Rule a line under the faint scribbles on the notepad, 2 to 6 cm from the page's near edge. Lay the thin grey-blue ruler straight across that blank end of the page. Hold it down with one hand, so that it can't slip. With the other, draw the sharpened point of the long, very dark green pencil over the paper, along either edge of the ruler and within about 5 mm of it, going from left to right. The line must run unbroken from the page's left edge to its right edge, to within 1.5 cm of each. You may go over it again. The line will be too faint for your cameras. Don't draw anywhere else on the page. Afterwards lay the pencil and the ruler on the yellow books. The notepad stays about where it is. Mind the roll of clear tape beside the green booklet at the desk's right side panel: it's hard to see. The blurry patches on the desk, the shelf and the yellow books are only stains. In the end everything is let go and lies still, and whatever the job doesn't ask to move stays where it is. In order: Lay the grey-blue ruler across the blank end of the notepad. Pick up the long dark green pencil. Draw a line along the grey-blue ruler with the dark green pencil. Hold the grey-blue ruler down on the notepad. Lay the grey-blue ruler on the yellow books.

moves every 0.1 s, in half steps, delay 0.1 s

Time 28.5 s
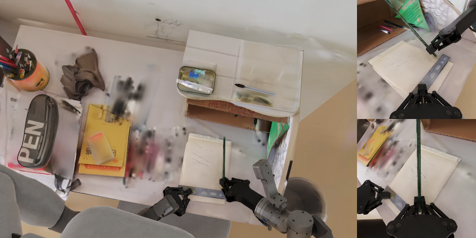C575 R529772275435555552576543549004e598677191 L508775268578538550554500416000e398703265

R504502499 L493508497
R504502499 L495508497
R504500499 L496508499
L496508499
L493508497
L493508497
L496508499
R502492500 L496508499
R504482499 L495508497
R518468487 L493496497
R530456474 L494484499
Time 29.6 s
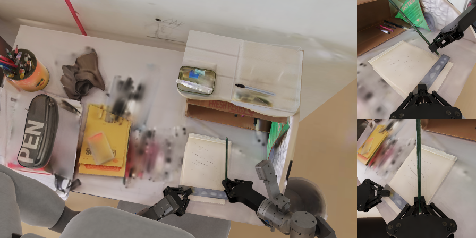C575 R532770273436556552576542549003e599674189 L508775268578538550554500416000e398702266

R540464464 L500480498492510514514
R540474464 L508482501484520525509
R530486472 L517480505482530536513
R519490480502502502498 L519482507483534542507
R504492491 L522480510485534543513e519472551
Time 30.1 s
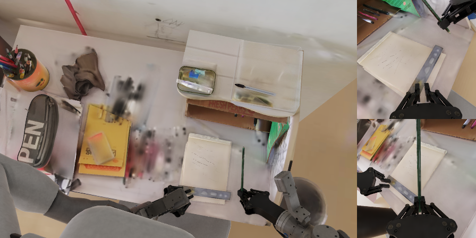C575 R541765266436556553577542548003e602665185 L508774265570566528537500407014e398696275

R497494496 L522482510487534543509e539484546
R492494501 L526482510489534543513
R494494501 L526484511494534546509
R494496501 L527486513498534547514
R494496501 L527488513502534546510
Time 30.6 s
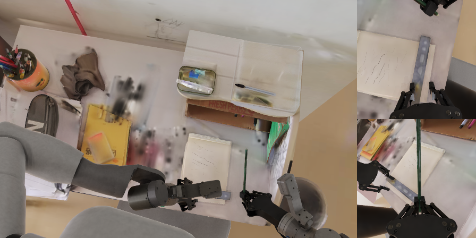C575 R542765265436556553577542548003e602664185 L510774264537593501506498400033e413692286

R494496501 L525490516505528538506
R496498501 L521492513506524531500
L512496512504516524500e582464528
L510498510505512515500e567454531
L505500515507506507500
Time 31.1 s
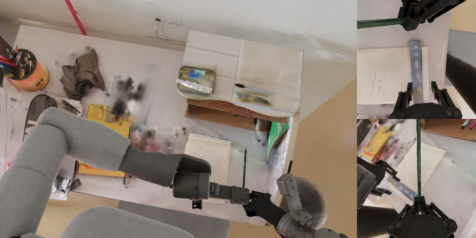C575 R541764265436555553577542548003e602664185 L513773265511599497487498401039e434689292

L504498511
L501500506
L501500504
L501500504
L501498504
hold
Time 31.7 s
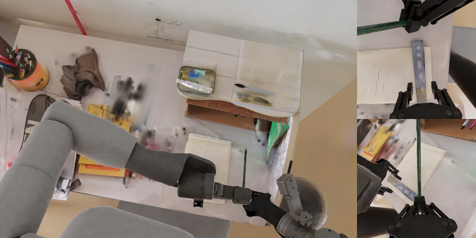C575 R541764265436555553577542548003e602664185 L514773266511599499486500401039e437686294

hold
hold
L502508500
L504516499500498500500
L501520496e518482509
L499520494e523472514
